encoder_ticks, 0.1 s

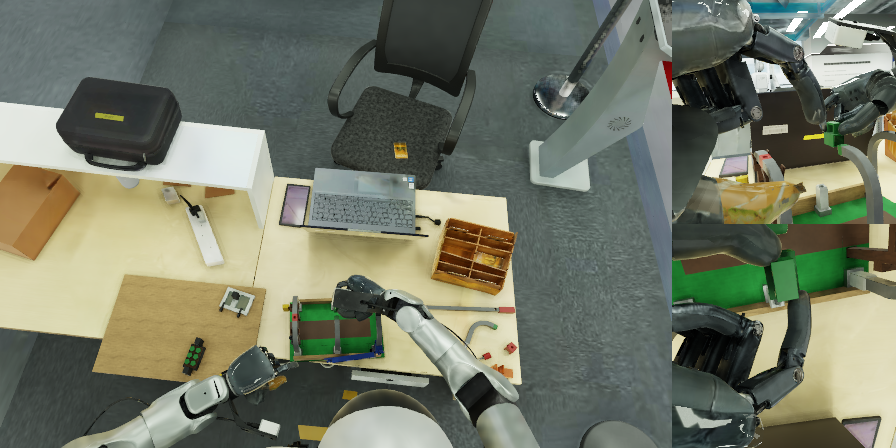R joints -55 -3 54 -61 2 21 13, 425 45 176, -31 69 -66, 91 42 1, 21, tips 28 112 124, 18 140 134, 2 107 74, -19 110 78, -39 109 74. L joints -16 53 -54 -114 -53 27 -7, 245 153 203, 33 -58 -75, -59 49 -64, 43, tips 55 -107 118, 61 -156 130, 28 -105 68, 7 -114 72, -12 -119 68. Camera 74 43 1320, 46 1 -89, 5 -100 1
1425,2008,2663,1359,2067,2284,2197,21,28,112,124,18,140,134,2,107,74,-19,110,78,-39,109,74,1864,2651,1429,747,1449,2359,1965,43,55,-107,118,61,-156,130,28,-105,68,7,-114,72,-12,-119,68

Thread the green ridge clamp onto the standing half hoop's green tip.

1428,2010,2668,1352,2072,2281,2209,0,28,112,124,18,140,134,2,107,74,-19,110,78,-39,109,74,1912,2645,1480,748,1457,2346,1937,40,55,-107,118,61,-157,129,28,-105,68,7,-114,72,-12,-119,68
